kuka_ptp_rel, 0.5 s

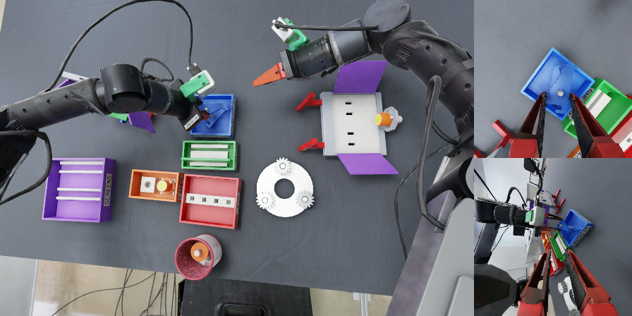R joints 25 149 -126 63 -71 -27, 520 -163 163, -15 90 -40, 34 -33 -88, 20. L joints -25 168 -96 21 67 -17, 498 -3 79, 15 -28 -95, -85 -53 3, 32. Camera 297 -210 676, 13 19 -97, 1 -98 -19

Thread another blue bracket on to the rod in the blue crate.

R: GRIP(21.1)
L: PTP_REL {A1 4.32, A2 1.36, A3 -4.46, A4 3.00, A5 -2.46, A6 2.55}
L: GRIP(0.0)
